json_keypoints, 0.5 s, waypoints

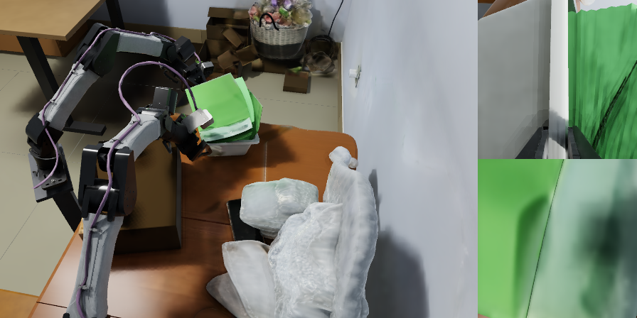R 428 135 91, 67 13 -73, 10 -99 -8, 89. L 542 347 98, 42 -86 -29, 12 -26 96, 10. Camera 166 -622 877, 31 60 -74, 89 -46 0
{"right": {"points": [347.5, 119.5, 179.0, 422.2, 188.8, 95.4, 433.3, 81.0, 86.8]}, "left": {"points": [491.9, 450.0, 132.2, 544.1, 342.7, 112.2, 540.5, 350.6, 83.3]}}

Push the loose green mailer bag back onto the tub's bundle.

{"right": {"points": [364.9, 110.8, 203.9, 431.7, 195.7, 128.2, 463.1, 91.1, 118.1]}, "left": {"points": [491.9, 450.0, 132.1, 543.6, 344.1, 107.1, 541.1, 349.3, 87.9]}}
